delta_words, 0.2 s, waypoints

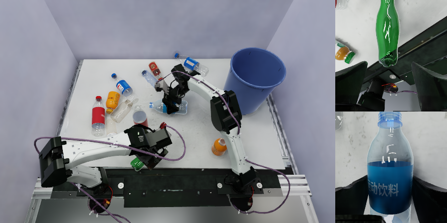R 8 917 573, -63 77 -10, 7 18 98, 73. L -102 849 281, 4 96 29, 72 18 -68, 85. Camera 951, 0 86 51, 100 0 0

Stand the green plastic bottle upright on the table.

R right 2 up 2 near 1 tipnear 1 close 41 L right 0 tipaway 0 open 1
